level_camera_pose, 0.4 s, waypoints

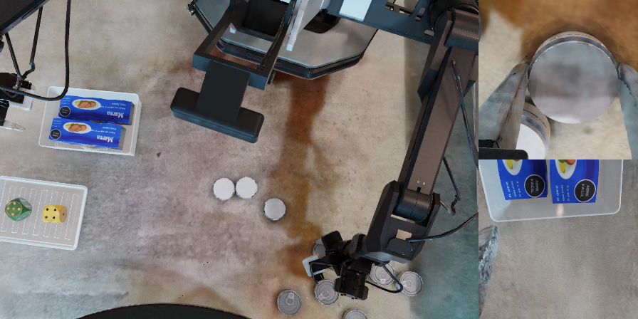R -525 939 290, 30 95 -4, -16 0 -99, 92. L 236 1119 -70, -23 97 -9, -37 -1 93, 63. Camera 1144, 0 99 17, 100 0 0
R369735322530595496484500401092 L559780233477597491463499593063

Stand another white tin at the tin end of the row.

R369735322530595496485500401093 L560780232477597491463499593080
